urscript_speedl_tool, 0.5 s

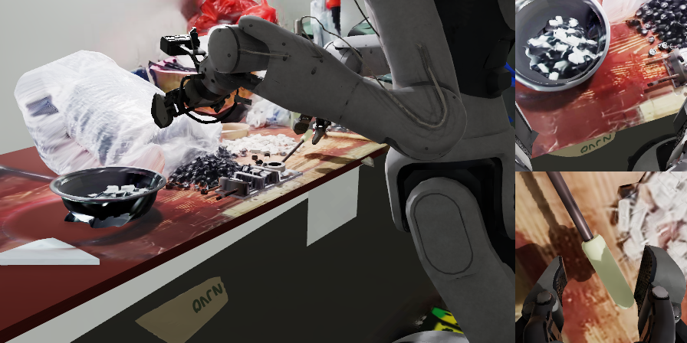R 142 408 1664, -38 92 -2, -64 -25 73, 63. L -142 231 1135, -49 57 66, 80 -1 60, 121. Camera 463, 0 29 96, 100 0 0

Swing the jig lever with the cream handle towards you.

speedl(in_tool([-0.016, -0.106, -0.028, 0.10, -0.11, 0.23]), a=5) # right
rq_move(150) # right
speedl(in_tool([0.000, 0.000, 0.000, 0.00, 0.00, 0.00]), a=5) # left
rq_move(0) # left
